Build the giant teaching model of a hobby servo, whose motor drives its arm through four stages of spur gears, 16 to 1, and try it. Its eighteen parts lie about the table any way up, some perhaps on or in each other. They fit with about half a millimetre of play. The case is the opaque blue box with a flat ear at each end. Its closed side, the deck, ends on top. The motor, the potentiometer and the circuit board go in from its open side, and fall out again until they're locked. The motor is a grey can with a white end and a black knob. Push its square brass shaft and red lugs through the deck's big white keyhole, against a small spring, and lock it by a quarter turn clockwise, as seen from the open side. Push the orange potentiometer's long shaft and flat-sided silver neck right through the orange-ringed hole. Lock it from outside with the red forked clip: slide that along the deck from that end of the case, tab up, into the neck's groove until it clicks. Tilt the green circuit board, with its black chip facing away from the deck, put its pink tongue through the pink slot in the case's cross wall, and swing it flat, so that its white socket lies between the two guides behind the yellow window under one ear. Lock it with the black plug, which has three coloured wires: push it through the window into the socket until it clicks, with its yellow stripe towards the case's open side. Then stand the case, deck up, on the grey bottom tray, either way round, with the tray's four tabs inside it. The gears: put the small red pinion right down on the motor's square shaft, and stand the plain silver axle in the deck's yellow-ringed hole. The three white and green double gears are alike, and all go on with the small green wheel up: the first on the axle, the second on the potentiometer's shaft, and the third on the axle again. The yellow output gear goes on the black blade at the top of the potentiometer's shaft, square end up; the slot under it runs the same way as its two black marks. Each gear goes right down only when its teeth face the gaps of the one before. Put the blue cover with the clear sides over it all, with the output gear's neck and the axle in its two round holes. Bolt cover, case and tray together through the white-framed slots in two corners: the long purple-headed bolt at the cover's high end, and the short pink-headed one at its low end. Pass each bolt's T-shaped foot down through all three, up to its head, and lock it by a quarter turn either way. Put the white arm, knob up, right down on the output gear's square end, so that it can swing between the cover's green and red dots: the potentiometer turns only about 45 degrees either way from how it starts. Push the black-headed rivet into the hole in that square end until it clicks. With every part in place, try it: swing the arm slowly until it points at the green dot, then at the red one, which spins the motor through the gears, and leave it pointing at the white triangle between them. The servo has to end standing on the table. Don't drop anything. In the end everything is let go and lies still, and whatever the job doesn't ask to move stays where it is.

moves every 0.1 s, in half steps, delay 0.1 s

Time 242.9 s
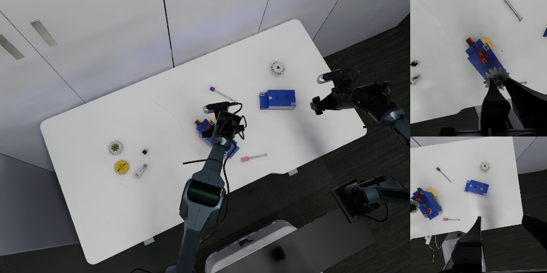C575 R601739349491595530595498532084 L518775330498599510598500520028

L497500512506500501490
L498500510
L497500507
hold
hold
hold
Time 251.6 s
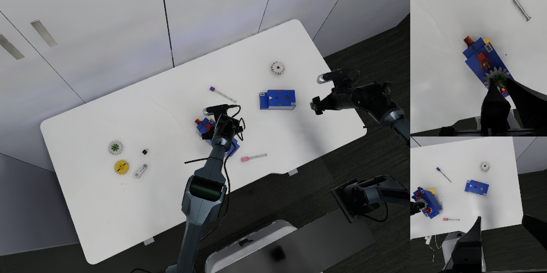C575 R601739349491595530595498532084 L519785332497599513598500521028

L502518501
L502522501
L503524499499502502490
L503518499
L503512499
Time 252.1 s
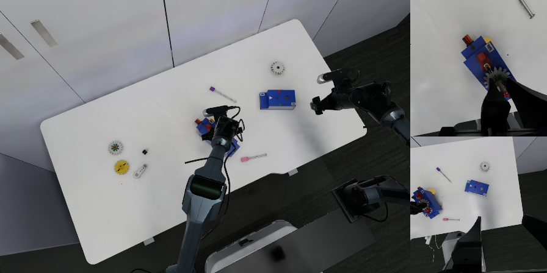C575 R601739349491595530595498532084 L519788332498599513598500521028

L502508501
L502508501
L503508499
L502508501
L502508501
L503506499
L503506499
L503506499
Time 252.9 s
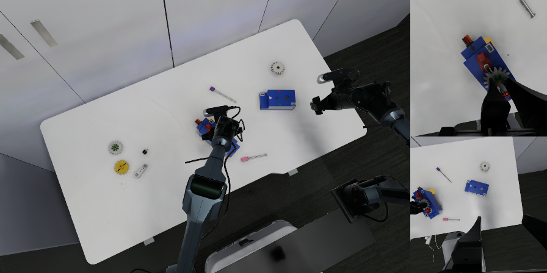C575 R601739349491595530595498532084 L519788332497599513598500521028

L503506499
L503506499
L503504499
L503504499
L503504499
L503506499
L503504499
L503504499
L503504499498500499514
L503504499498500499512
L503504499500500500508
hold
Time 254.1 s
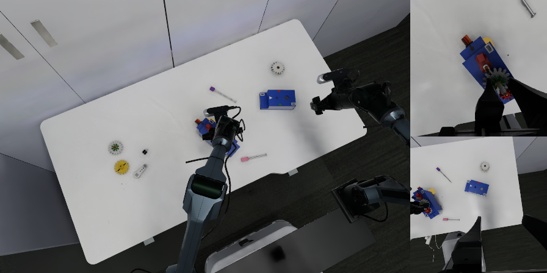C575 R601739349491595530595498532084 L519788332497599513598500521038

hold
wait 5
L500474496500500500514
L502446492498500499514
L500422491498500499508
L500398496
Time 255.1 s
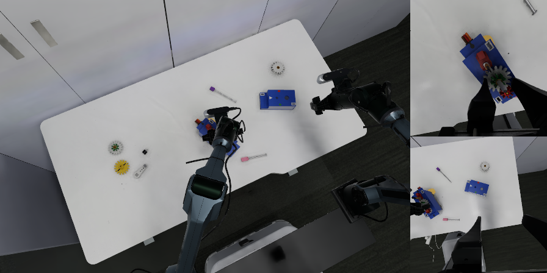C575 R601739349491595530595498532084 L519787330496599511598502521051

L473400501504494497500
L446416501504490497500
L428434499503486499500
L410452500500484500500
L405460500498482499500
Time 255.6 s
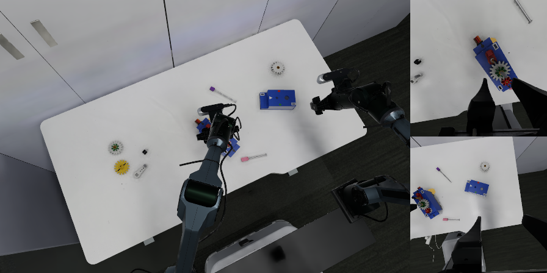C575 R601739349491595530595498532084 L510776329495599511596502527052

L407466501499484497500
L407470501499484497500
L409472501501484498500
L411474502501484498500
L411476502503484499500
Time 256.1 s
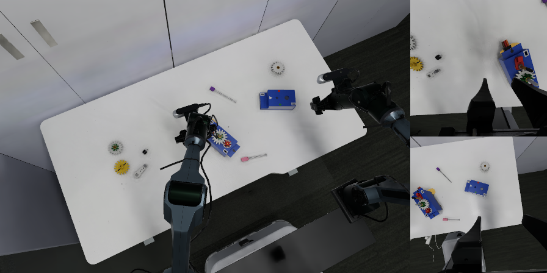C575 R601739349491595530595498532084 L493777327494600506593503536052

L410476504503484499500
L410476504504484497500
L409478506505484498500
L409482506505482498500
L411484507505482498500
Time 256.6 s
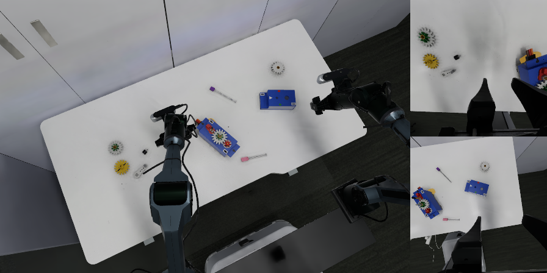C575 R601739349491595530595498532084 L474778325493600503588504547052

L411488507505484498500
L409492510507484499500
L410490513507484499500
L406490516509484500500
L405490515511484501500
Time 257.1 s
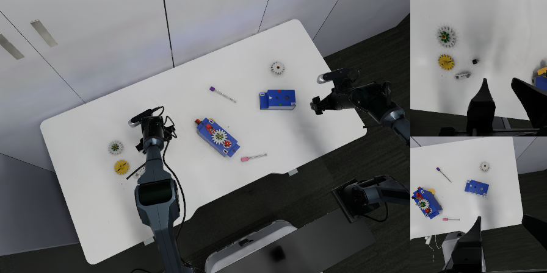C575 R601739349491595530595498532084 L457782323494600501582505557052

L407490514511484501500
L405492513511484501500
L405492515513486501500
L407492514513486501500
L406494516512486503500
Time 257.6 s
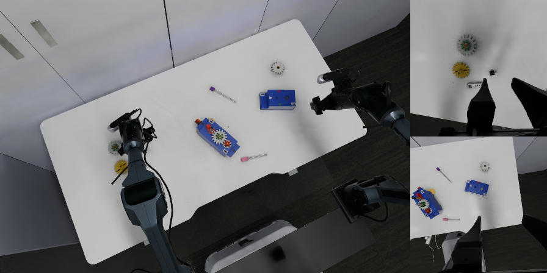C575 R601739349491595530595498532084 L440787322493600502576504565052

L406496516512486503500
L414496515512488503500
L434488513510492502500
L445488514510494502500
L450490516510494502500
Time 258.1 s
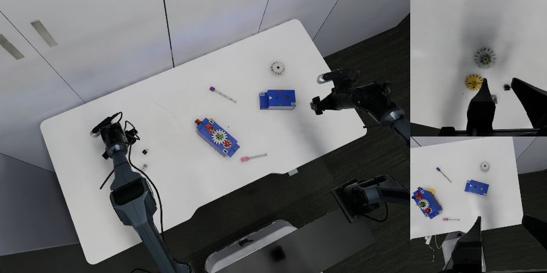C575 R601739349491595530595498532084 L427792321492600504571503571052

L457490517510494502500
L461488517510494502500
L461484517509496504500
L463480518509496504500
L467478518509496504500
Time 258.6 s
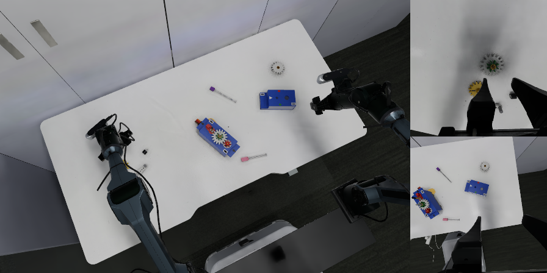C575 R601739349491595530595498532084 L422796321492600504569503573052

L467478518509496504500
L466478515509496504500
L468476516509498504500
L473472516509498504500
L476470518509498504500
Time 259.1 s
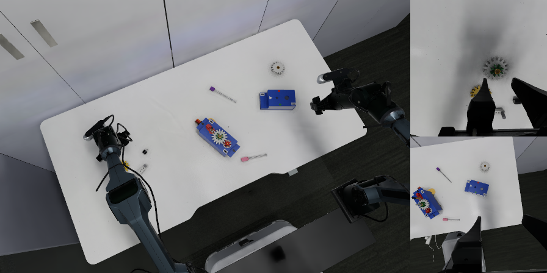C575 R601739349491595530595498532084 L420799321491600504568503574052

L478468518510498502500
L478466518510498502500
L479466517507500503500
L481466517507500503500
L487472514505500503500
L492480507
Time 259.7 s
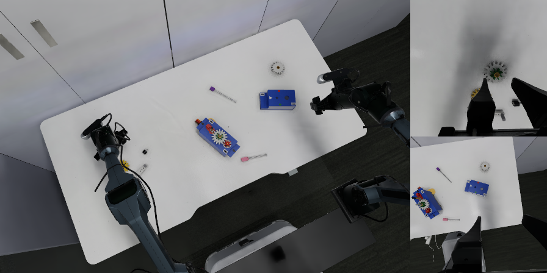C575 R601739349491595530595498532085 L418797323490599507568501574052

L496484503
L499488502
L500494500
hold
hold
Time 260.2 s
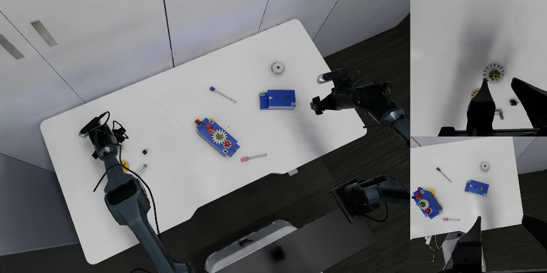C575 R601739349491595530595498532085 L417795324490599509567501574052

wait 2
L502516501
L501528503
L501536503501500498500
L504538502
L502532501
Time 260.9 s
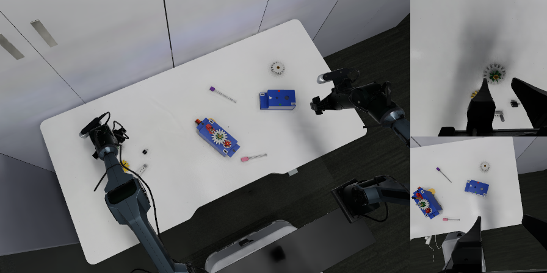C575 R601739349491595530595498532085 L418798324491599508567501574052

L498528504
L496526505
L495526506
L496526505
L496522505
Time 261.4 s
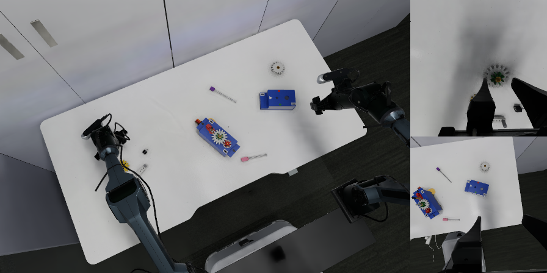C575 R601739349491595530595498532085 L418801324491599507567500574052

L497516505
L497512505
L498510504
L498508504
L499510502
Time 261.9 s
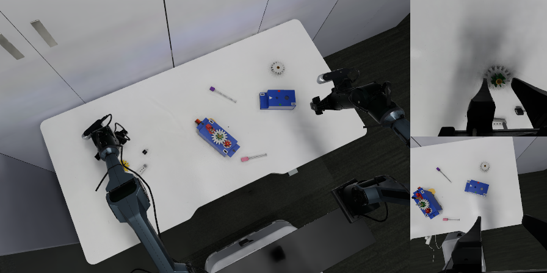C575 R601739349491595530595498532085 L417802324491599508567500574052

L499508502
L500506500
L501504498
hold
hold
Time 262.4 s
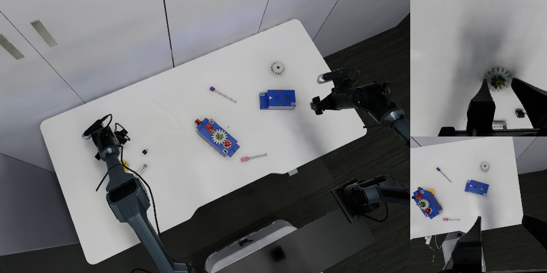C575 R601739349491595530595498532085 L417803324491599509567500574052

L501502498500500500461
L501502498500500500460
L501502498500500500475
L501500498500500500486
L501500498500500500486
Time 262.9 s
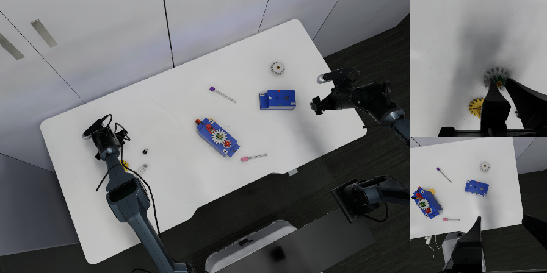C575 R601739349491595530595498532085 L417803325490599509567500574027

L501500498500500500486
hold
hold
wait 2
L501476498
L501452498
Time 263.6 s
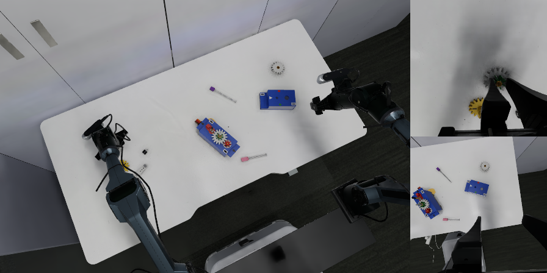C575 R601739349491595530595498532085 L417803324490599509568500574027

L533428505496504498490
L566408515496508498490
L585416518494512499490
L596434521494516499490
L591450518494516499490
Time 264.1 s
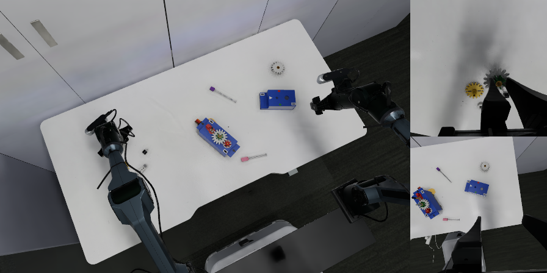C575 R601739349491595530595498532085 L428790326492599508571500570027

L584458513494514499490
L581458511495514502490
L583458512495516502490
L584458513496516503490
L586460514496518503490
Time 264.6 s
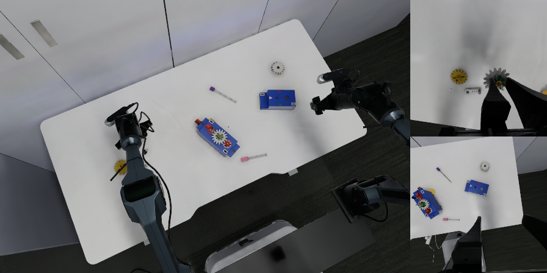C575 R601739349491595530595498532085 L445784329494600505578501563027

L584460513496516503490
L584462513496518503490
L584464513498518504490
L585464511498518504490
L585466511501518503490
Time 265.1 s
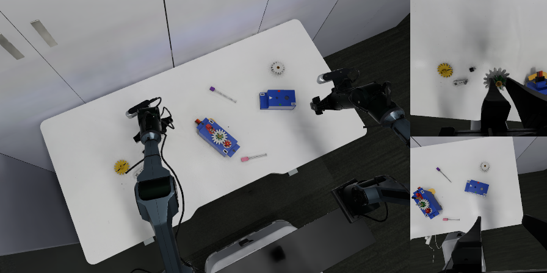C575 R601739349491595530595498532085 L462778332495600505585502553027

L585466511501518503490
L584466513501518503490
L586468514503520504490
L588468515505520503490
L586466518507520503490
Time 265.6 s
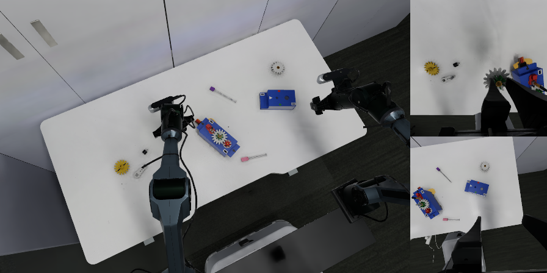C575 R601739349491595530595498532085 L478775333496600505591502542027

L586466520508520502490
L587470521508520502490
L586468523510520502490
L587474521508520502490
L580482518508518502490
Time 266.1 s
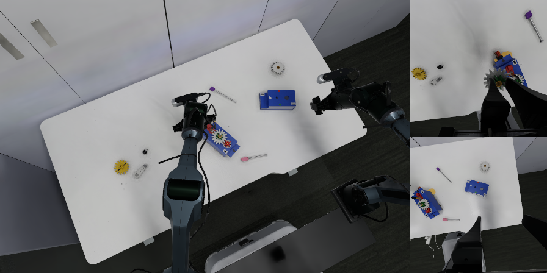C575 R601739349491595530595498532085 L498771336497599511596500528028

L568490514506514501490
L556494513504512502490
L541496512504508502490
L529502509504506502490
L519510507
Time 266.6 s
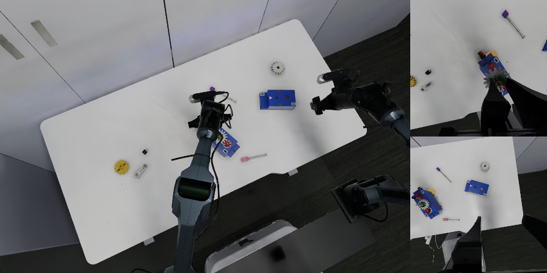C575 R601739349491595530595498532085 L508771338499599513598498521028

L514514507
L512514508
L513512510504504502490
L512510512
L514510513
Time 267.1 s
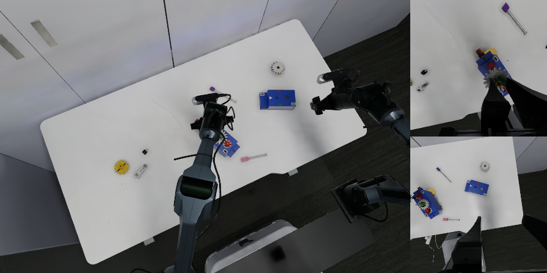C575 R601739349491595530595498532085 L510775337499599511598499520028

L512506512
L512498512504504502490
L509494513505502503490
L507492512505502503490
L507492510
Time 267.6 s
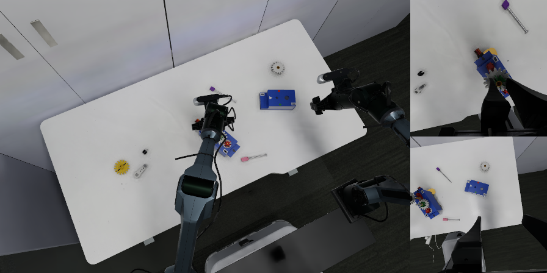C575 R601739349491595530595498532085 L511776337499599511598499520028

L506492511
L505492509
L504494506
hold
hold
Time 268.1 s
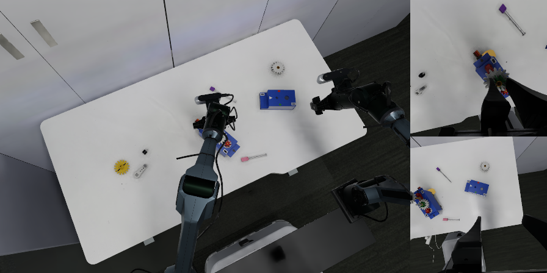C575 R601739349491595530595498532085 L511775339498599513598500519028

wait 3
L497504496
L496508494500498500490
L498510495
L498512495
L498508499
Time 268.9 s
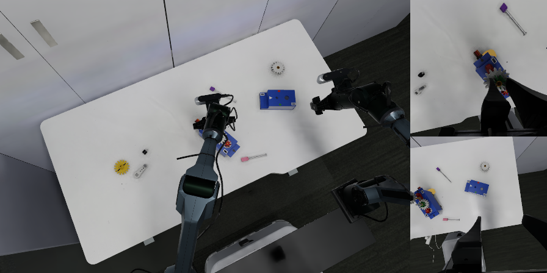C575 R601739349491595530595498532085 L511776338498599513598500519028

L499508502
L499508502
L499508502
L500506504
L500502504
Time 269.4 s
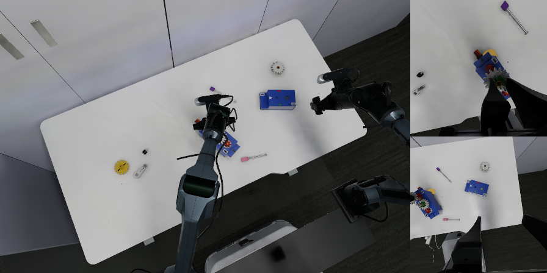C575 R601739349491595530595498532085 L511778338497599513598500520028

hold
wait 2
L500506500
L498512499
L499520497
L498528495
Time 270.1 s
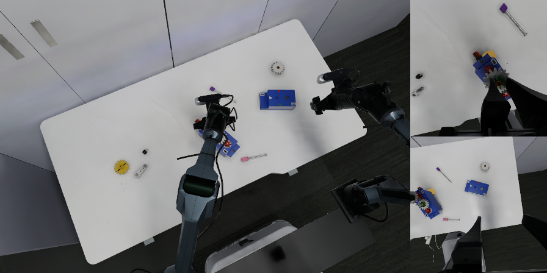C575 R601739349491595530595498532085 L511778339498599514598499519028

L497526496
L497524496
L497522496
L497518496
L497518496
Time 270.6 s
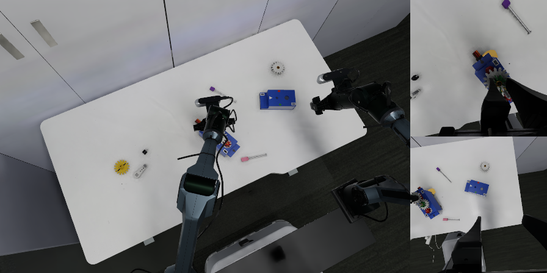C575 R601739349491595530595498532085 L511782339498599514598500519028

L497518496
L497518496
L497520496
L497516496
L497512496
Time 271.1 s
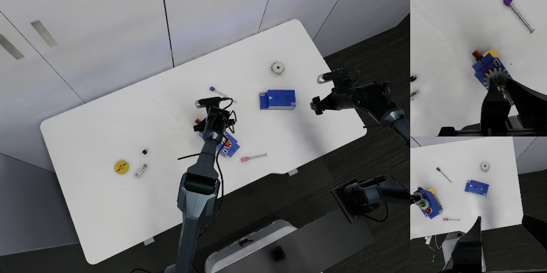C575 R601739349491595530595498532085 L512785339497599514598500519028

L497508496
L497506496
L497506496
L497504496
L497502496
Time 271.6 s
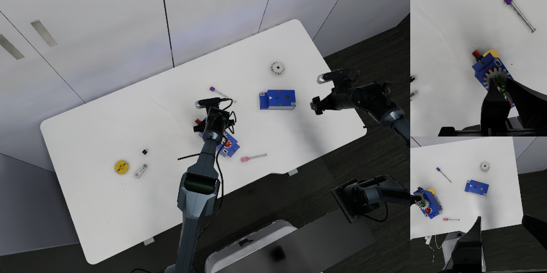C575 R601739349491595530595498532085 L511785339498599514598500519028

L497502496
L497502496
L497502496
L499502497
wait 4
L498502499497498501514
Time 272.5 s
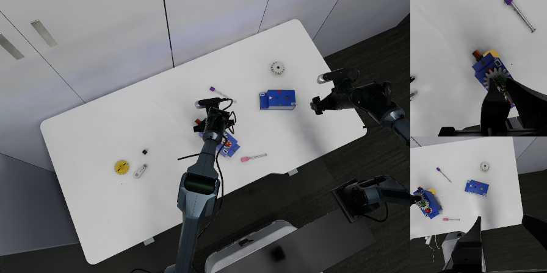C575 R601739349491595530595498532085 L511785339498599514598500519028

L498502499497498501512
L498502499497498501508
L501496503
L501496503
L501496503
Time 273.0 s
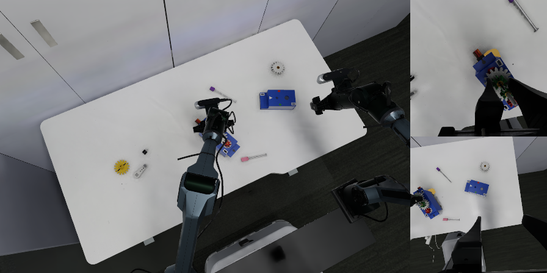C575 R601739349491595530595498532085 L511786338497599513598500520038

L501496503
L502496501
L501496503
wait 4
R492508527506498501500 L501480498
R483516556513498501500 L502460496
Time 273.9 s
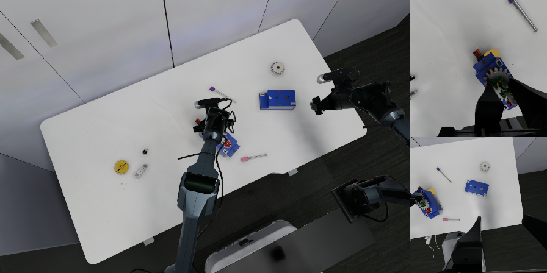C575 R601740349491595531595498532085 L511786338497599513598500521038

R480516561517498501500 L502456496
R478526569517498501500 L504448495
R478538571517498501500 L505450494
R477546573515496501500 L506450492
R479548574517496501500 L505464494
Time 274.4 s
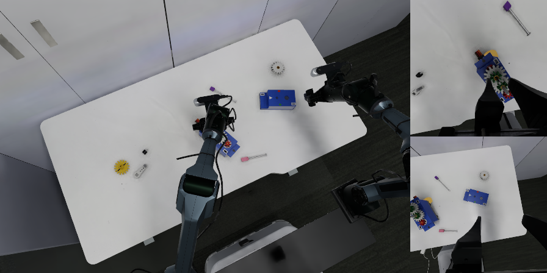C575 R598747362490592539595496532085 L510777338497599513598500521038

R478548576516498503500 L507480494
R479548574516498503500 L506490496
R479550574516498503500 L508492497
R479552574516496503500 L508494497
R479550572515498505500 L507494499
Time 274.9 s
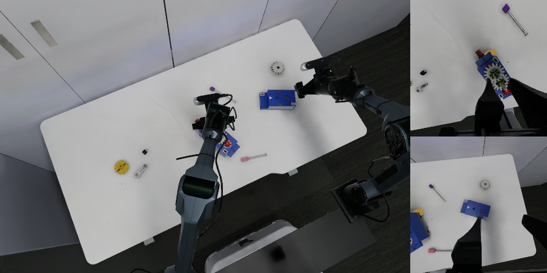C575 R594759375488588546594495533085 L510775338497599513598501521038

R479550572517498506500 L507494499
R479552572518498508500 L504498497
R480550570518498508500
R480552570518498508500
R481552573518498508500
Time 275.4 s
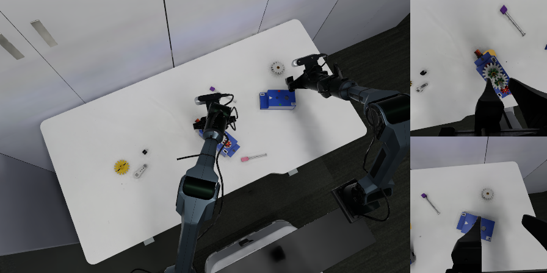C575 R590771388484583554594496534085 L511774338497599513598500521038

R482550571518498508500
R481552568518498508500
R482552567519498511500
R482548562517496510500
R487532547514496509500
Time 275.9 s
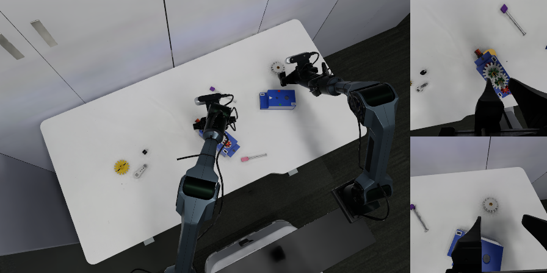C575 R587783399479577561594498534085 L511775338497599513598500521038

R488526539511498505500
R488522534509498504500
R489522532507498503500
R492520527507500503500
R493516523505500503500
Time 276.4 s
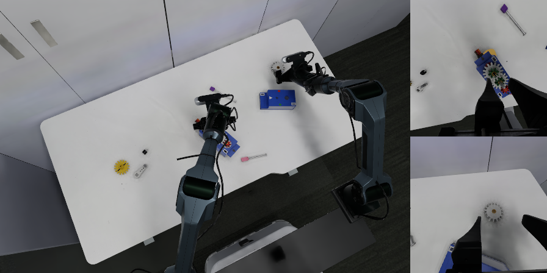C575 R584791406476573564593499535085 L511775337497599513598500521038

R494512522505500503500
R495510520
R495508520
R496508518505500503500
R497506516
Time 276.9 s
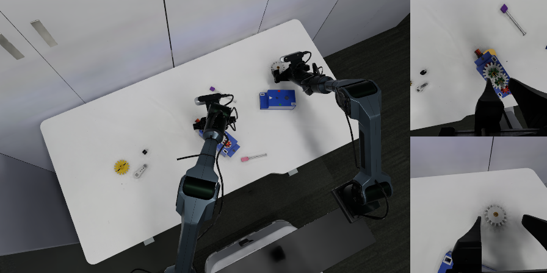C575 R584794408476572565593499536085 L511775337497599513598500521038

R497502512
R498498510
R498494510
R498494508
R498496508
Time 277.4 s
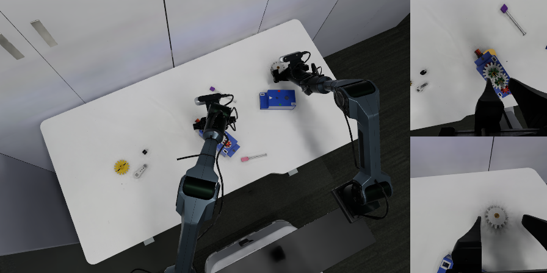C575 R583795409476572565593499536085 L511775337497599513598500521038

R498496508
R499496506
R500496504
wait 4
R496514505
R491524509
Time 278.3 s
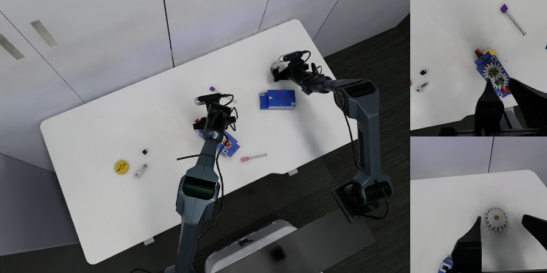C575 R583795410475571566593499536085 L511775337497599513598500521038

R490530511
R489528508
R489522506
R488518503
R488518503
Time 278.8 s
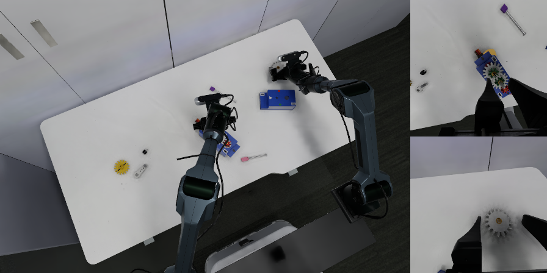C575 R583800413475570567594500534085 L511775337497599513598500521038

R488518503
R488520501
R489518499
R491514496
R493508492
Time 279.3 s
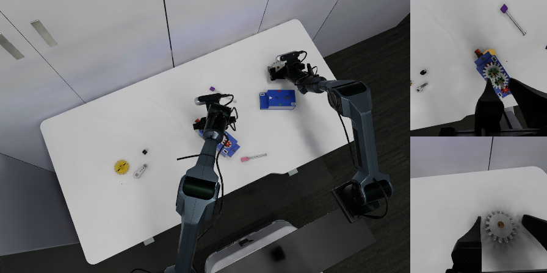C575 R582802415475569568594500534085 L511775337497599513598500521038

R493506492
R493506492
R494506493
R495504496
hold
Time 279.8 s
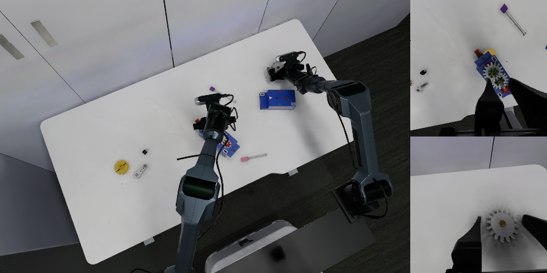C575 R581803414475571566594500535085 L511775337497599513598500521038

hold
hold
R500500500500500500460
R501500498500500500460
R501500498500500500472
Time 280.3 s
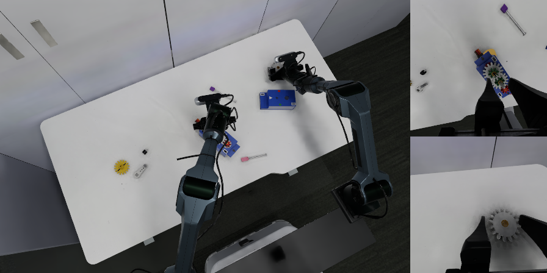C575 R581803414475571566593500536058 L511775337497599513598500521038

R502500501500500500486
R500500500500500500486
R502500501500500500486
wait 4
R501476498 L497490501502496486500
R501452498 L496482500505490471500
R496448494493512506490 L492474503508488460500
